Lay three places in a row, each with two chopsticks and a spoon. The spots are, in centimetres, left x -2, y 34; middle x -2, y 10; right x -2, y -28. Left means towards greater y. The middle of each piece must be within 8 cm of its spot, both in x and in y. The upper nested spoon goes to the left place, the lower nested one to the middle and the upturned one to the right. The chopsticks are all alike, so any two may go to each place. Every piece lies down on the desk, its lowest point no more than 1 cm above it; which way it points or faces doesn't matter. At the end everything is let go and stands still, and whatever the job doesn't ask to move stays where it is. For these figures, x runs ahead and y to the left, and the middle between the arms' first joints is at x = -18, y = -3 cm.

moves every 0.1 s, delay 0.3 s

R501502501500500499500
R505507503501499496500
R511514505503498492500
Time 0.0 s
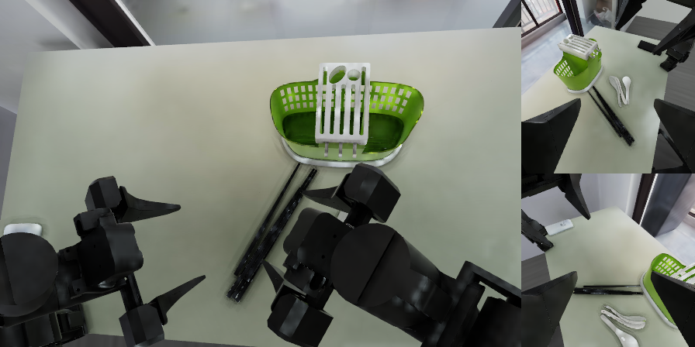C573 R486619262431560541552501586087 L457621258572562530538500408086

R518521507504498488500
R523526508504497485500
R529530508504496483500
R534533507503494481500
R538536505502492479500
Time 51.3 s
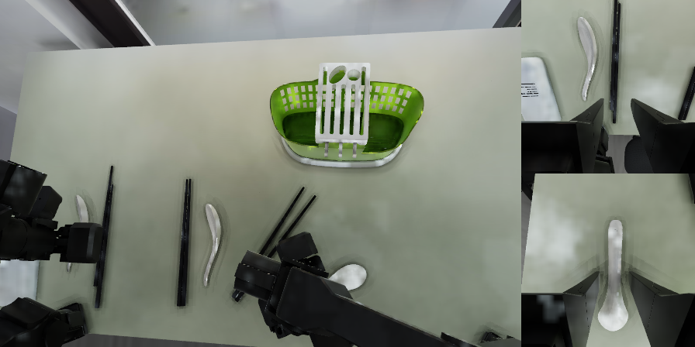C573 R492691242502600499464501593034 L387669260500600498600500497031

hold
hold
hold
R505489498
R510478496
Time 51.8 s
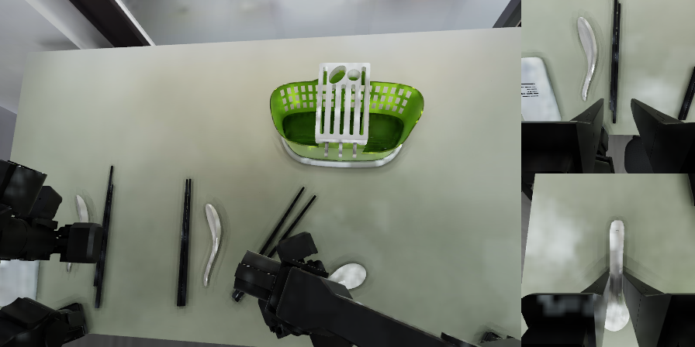C573 R492691242502600499464501593011 L387669260500600498600500497031

R512472495
R512472494
R507483497
R503495499
hold
hold
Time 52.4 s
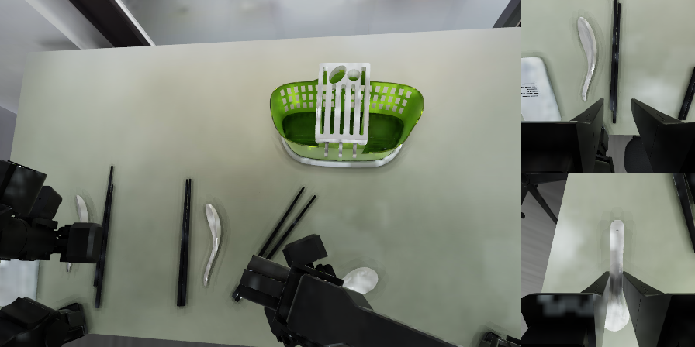C573 R497680239502600500464501593011 L387669260500600498600500497031

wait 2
R501500501
R503500502500498500490
R505500504500496500490
R508500506500493500490
R511500508500492500490
R513500510500490500490
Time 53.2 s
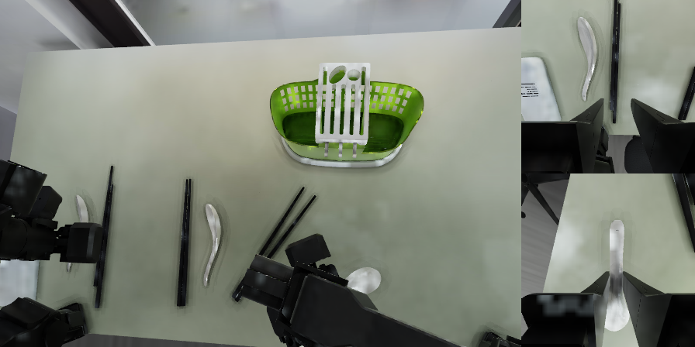C573 R498680240502600500462501593011 L387669260500600498600500497031

R515500511500488500490
R517501511500487500490
R519501511500486500490
R520501511500485500490
R521502510500484500490
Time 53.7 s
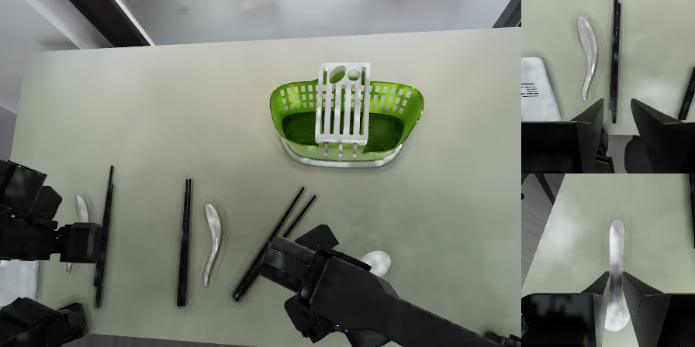C573 R505680245502600499446502584011 L387669260500600498600500497031

R523502510500483500490
R524502509500482500490
R524502508500482500490
R523503507500482500490
R523503505500482500490
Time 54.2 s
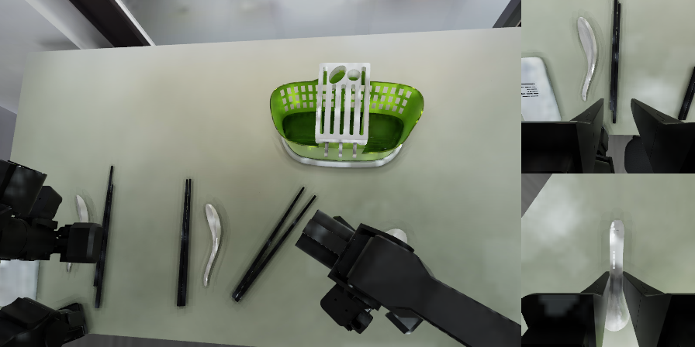C573 R516680250502600499425502566011 L387669260500600498600500497031

R524503504500483500490
R523504503500483500490
R521504502500483500490
R520504501500484500490
R518503501500485500490
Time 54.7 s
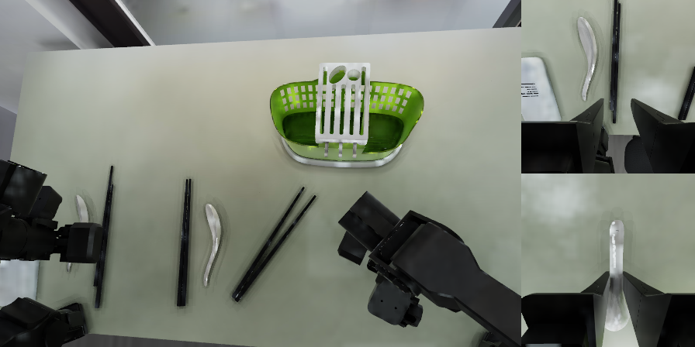C573 R528682253502600499409502540011 L387669260500600498600500497031

R517504500500486500490
R515503499500488501490
R513504498500489500490
R511503499500491500490
R508502499500493500490
